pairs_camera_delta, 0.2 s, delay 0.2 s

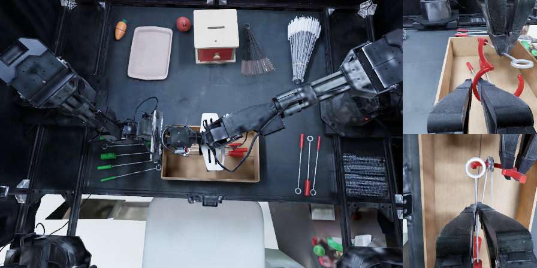R 2 47 723, -30 27 92, -7 -96 26, 1. L -42 13 758, 100 6 7, -4 97 -26, 5. Camera 831, -1 -25 -97

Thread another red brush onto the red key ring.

R: position x=-2 y=+6 z=+18 rotation rx=+0.1 ry=+0.8 rz=+0.1 grip=-1 | L: position x=+0 y=+0 z=+0 rotation rx=+0.0 ry=-0.1 rz=+0.0 grip=-5
